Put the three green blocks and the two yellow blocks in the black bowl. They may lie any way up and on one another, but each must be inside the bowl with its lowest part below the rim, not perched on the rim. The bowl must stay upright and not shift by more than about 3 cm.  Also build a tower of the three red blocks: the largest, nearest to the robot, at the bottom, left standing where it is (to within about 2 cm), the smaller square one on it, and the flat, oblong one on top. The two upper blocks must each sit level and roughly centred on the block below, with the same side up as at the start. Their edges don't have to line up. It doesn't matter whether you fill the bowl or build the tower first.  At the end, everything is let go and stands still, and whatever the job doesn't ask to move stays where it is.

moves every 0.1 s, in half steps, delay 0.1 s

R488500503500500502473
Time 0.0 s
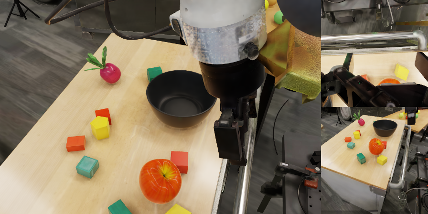C544 R529590322530595498466508406088e627497320

R476500507500500502473
R441500517502500508476
R407500527501500510487
R368506541501502514500
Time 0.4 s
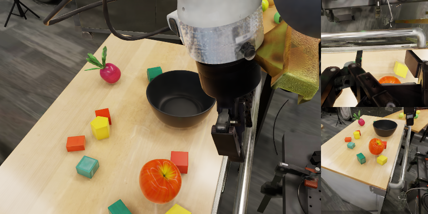C544 R525591323526596498466507406060e624497321

R341516554501502516500
R325544561503502516500
R319570563503500516500
R317592561503500516500
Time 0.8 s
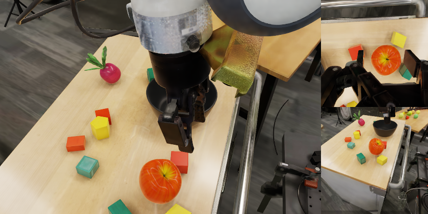C544 R504595329516599498464504407061e610498324

R317604559503500516500
R317598559503500516500
R319590559503502516500
R335570554503502514500
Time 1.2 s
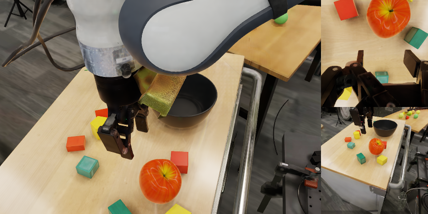C544 R480610337507600499464502407061e590504330

R351556549503502514500
R384536538501502510500
R412522530502502508500
R441508521504500506500
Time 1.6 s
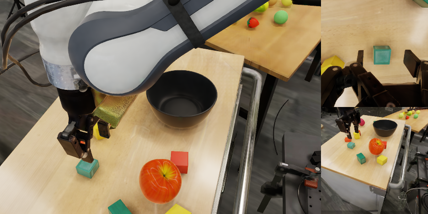C544 R464618341502600498463499407061e577511334

R461498518
R475494515
R481494511
R485494511
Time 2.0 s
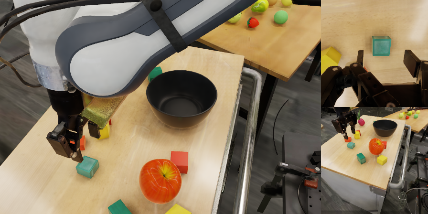C544 R461619342501600499463499407061e574513334

R485496511
R485496511
R485496511
R485496511
R487496511
R488498509
R492500506
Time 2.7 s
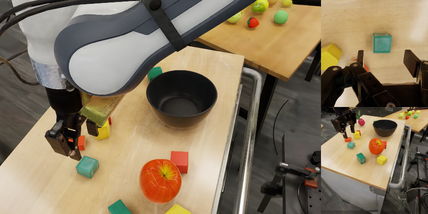C544 R460618343500600500463500407061e574513335

R494502504
R496502504
R496500504
R496500504
R496500504
R496500504
R496500504
R496500504
R496500502
hold
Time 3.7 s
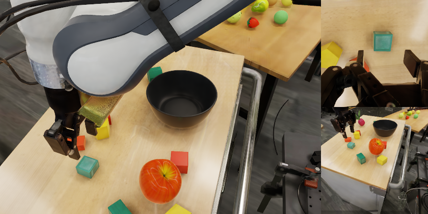C544 R459618343500600500463500407061e574514335

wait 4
R508506496
R514514491
R516536491
R517558489
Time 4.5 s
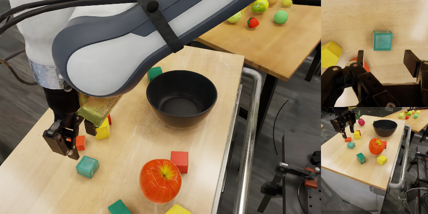C544 R459619343500600500463500407061e573514335

R516566491
R514566491
R510550493
R510534493
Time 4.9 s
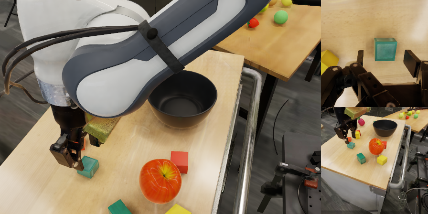C544 R460629343500600500463500407061e571516335

R510516495
R510506495
R510500495
R510500495
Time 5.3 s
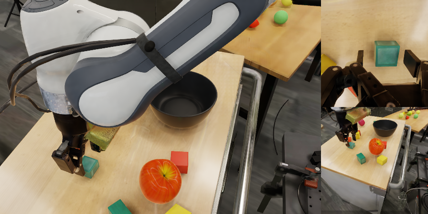C544 R460631342500600500463500407061e570517336

R510500495
R512500495
R512500497
R510498499
R510496500
R510494500
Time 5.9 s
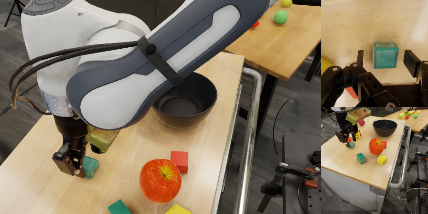C544 R460632342500600500463500407061e570517335

R510494500
R510494500
R510494500
R510494500500502500460
R510494500500502500460
R508492500500500500460
R508492500500500500460
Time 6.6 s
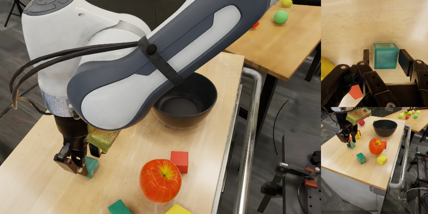C544 R460631342500600500463500407036e570516335

R508482502500500500464
R510470504500500500467
R527436523500500500467
R544406540500500498467
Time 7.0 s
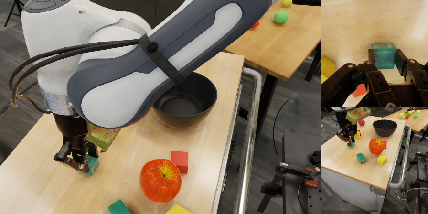C544 R460629343499600501462500407034e572515335

R577382570
R601368593
R623382608496496496490
R633402613492496498490
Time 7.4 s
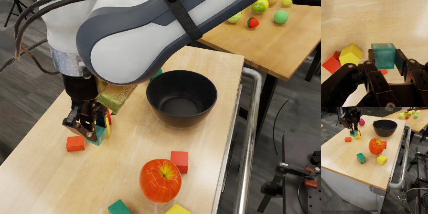C544 R468612356499600504460503408033e582509335

R637440609492494498490
R637468605490494498490
R631490599490494498490
R623498594490494498490
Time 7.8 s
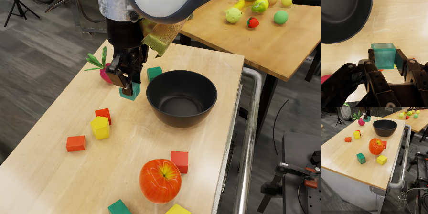C544 R486605376500600504460504408033e594503336

R602516577492494500490
R585532562492494502490
R554558535492492504490
R533580516492492504490
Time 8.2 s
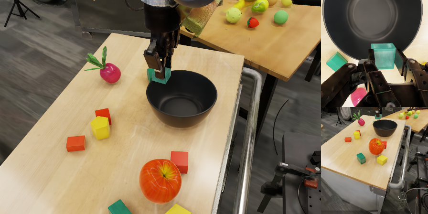C544 R501609390502600503460504408033e600501336

R514584501494494504490
R502586494494494504490
R494574496494494504490
R492562498494496504490
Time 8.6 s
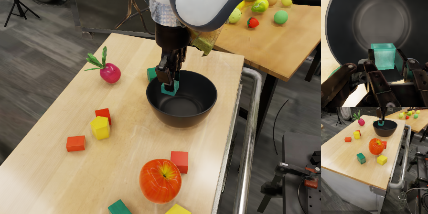C544 R504621390502600503461503408033e598502338

R490544500494496504490
R490530500494496504490
R490516500494496504490
R490508500494496504490
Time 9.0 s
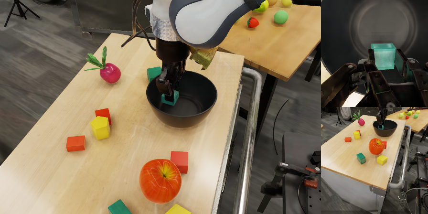C544 R504626390502600503461503408033e596503339

R490504500494496504490
R490504500494496504490
R492504502494496502490
R494504504
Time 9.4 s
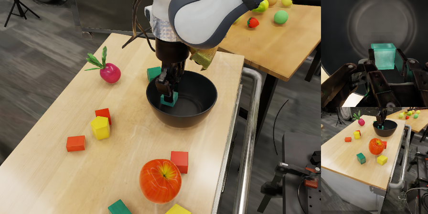C544 R503627390501600501462501408033e595503340

R494502504
R492500502
R492498502
R492498500
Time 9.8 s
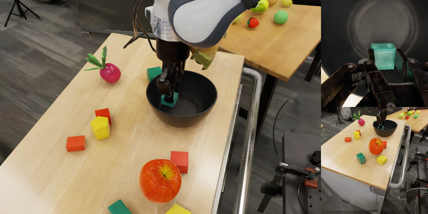C544 R503627390500600500462500407033e595503340

R496500500
hold
hold
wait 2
R498498498500500500517
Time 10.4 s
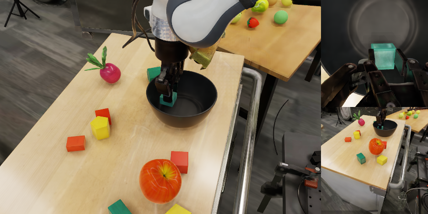C544 R503627390500600500463500407033e595503340

R500498498500500500517
R500498498500500500517
R502498498500500500509
R502486500
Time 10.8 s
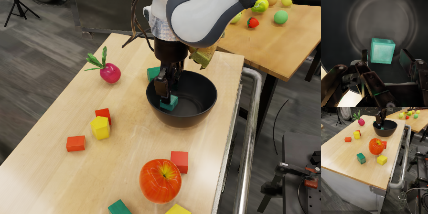C544 R502627390500600500463500407050e595503340

R502472500
R502434496
R504400490500498498500
R502376460500486498500
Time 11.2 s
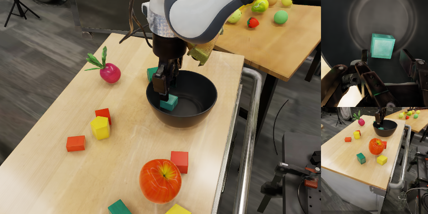C544 R501622391500600500463500407050e596502339

R497364434500476498500
R490388389500460498500
R481416357500448498500
R474454335500440498500
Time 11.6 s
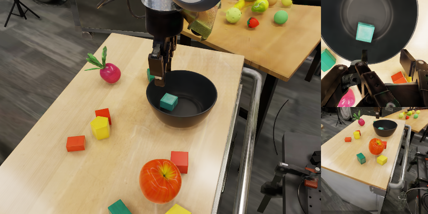C544 R497605379499600500479500402050e601500334

R473480326500436496500
R473494328500432496500
R474498333500432496500
R474498337500432496500
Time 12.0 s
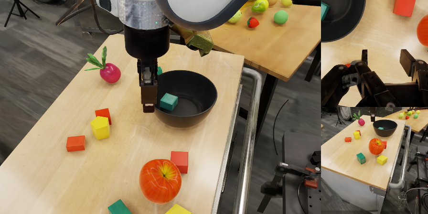C544 R489603352499600500514500401050e603499329

R470498338500432496500
R468506344500434496500
R463516352502436496500
R468540382502448496500
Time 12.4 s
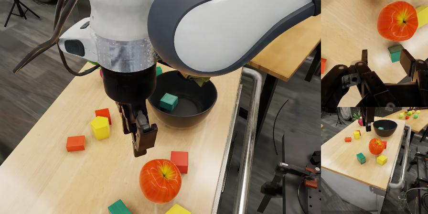C544 R484603325499600499547500412050e600500326

R470560410502458496500
R478566453504472498500
R481566483506482500500
R486550501506490502500
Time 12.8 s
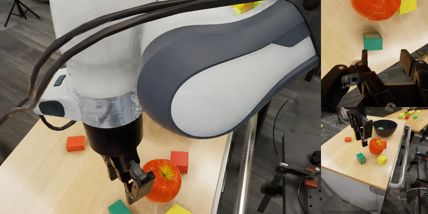C544 R482611312501600497562497421050e594502326

R490534507508494502500
R494516510508496502500
R498506510508498502500
R498500508508498502500
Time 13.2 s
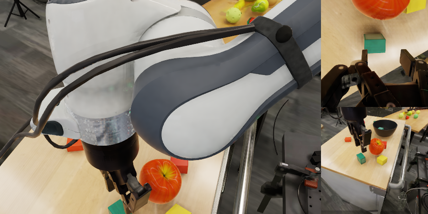C544 R481616312502600497563497422050e590503326

R498500508508498502500
R498500508508498502500
R498500508508498502500
R498500508508498502500
R498500506506500502500
R500500504
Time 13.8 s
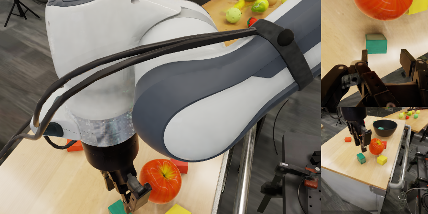C544 R480616313501600499564499423050e590503326

hold
R502500504
R502500504
R502500504
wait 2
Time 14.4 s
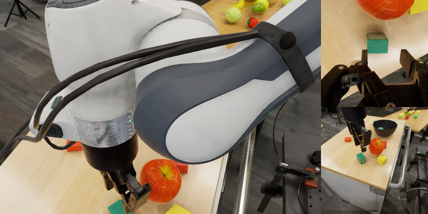C544 R480616313501600500564499423050e590503326

hold
hold
hold
hold
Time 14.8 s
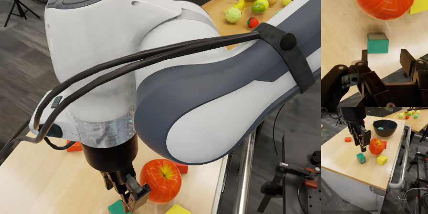C544 R480616313500600500563500422050e590503326

R500510504500500500515
R498522506500500500515
R500544506500500500512
R498564502
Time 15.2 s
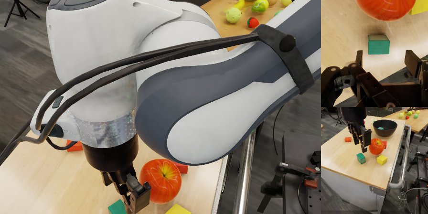C544 R480617314500600500563500422065e589504326

R498570500
R498568498
R496550498
R496534498
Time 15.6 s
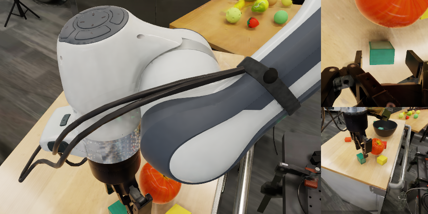C544 R480626314500600500563500422065e586505327

R496518498
R496510500
R498506500
R498506500
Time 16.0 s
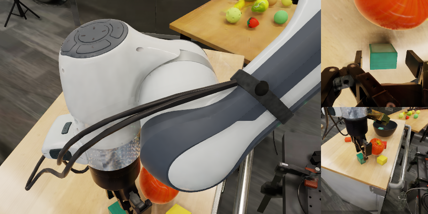C544 R480628314500600500563500422065e585506327

R498506500
R498506500
R498506500
R498506500
R498504500
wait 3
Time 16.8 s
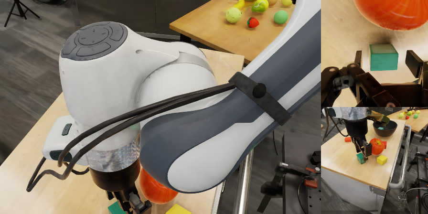C544 R480629314500600500563500422065e584506327

hold
R498498500500500500460
R498498500500500500460
R498498500500500500460
R498498500500500500460
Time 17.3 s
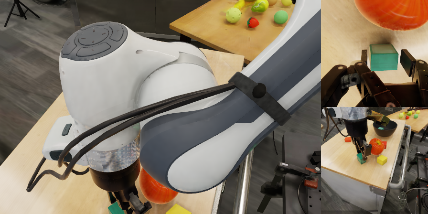C544 R480629314500600500563500422041e584506327

R498484500500500500460
R498470500500500500462
R500434500500500500462
R504398500500500500462
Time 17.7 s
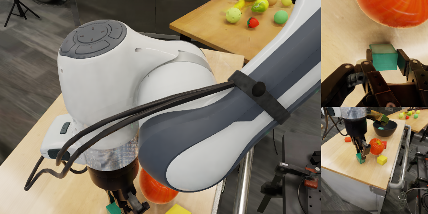C544 R479627314499600500563501422039e586506327

R512366503
R520348503
R535342524
R548346544496498496490
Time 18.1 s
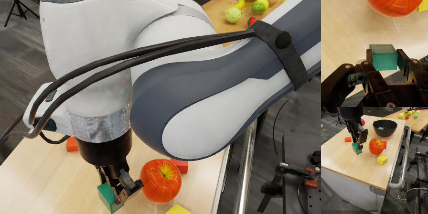C544 R478609316498600503562504422039e592503326

R568370585494496494490
R580394618492494496490
R591432639492494496490
R599464645490494496490
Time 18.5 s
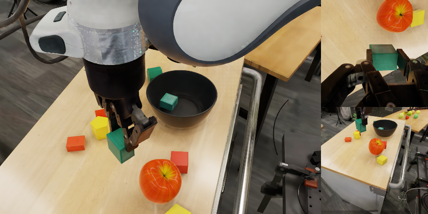C544 R484591333498600504561504421039e603499326

R605490641490494496490
R607504636490494496490
R605530633492494498490
R602552631492494500490
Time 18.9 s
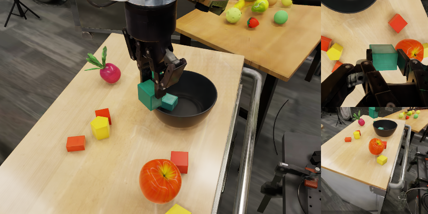C544 R497591358501600504561502421039e610498327

R596584631492492502490
R591608633494492504490
R582620620494492504490
R569626608494492502490
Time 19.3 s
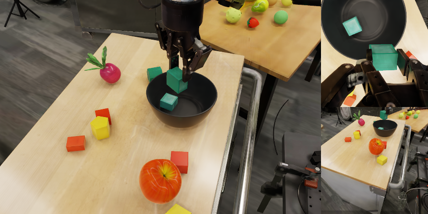C544 R510604381501600502561501421039e611498331

R548616575496492502490
R530604550496494502490
R513584521496494502490
R504568504496494502490
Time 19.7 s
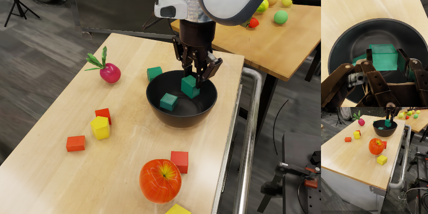C544 R517620392501600502561501421039e606499335

R500546498496494504490
R500532496496494504490
R502516496496494504490
R502508494496494504490
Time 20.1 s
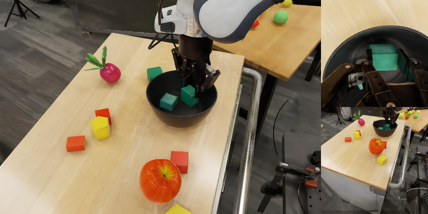C544 R517626392502600502562500421039e603500337

R502504494496496504490
R502502494496496504490
R502502494496496504490
R504502494496496504490
R504502494496496504490
R504502494496496504490
R504502494496496504490
R504502494496496504490
R504502494496496504490
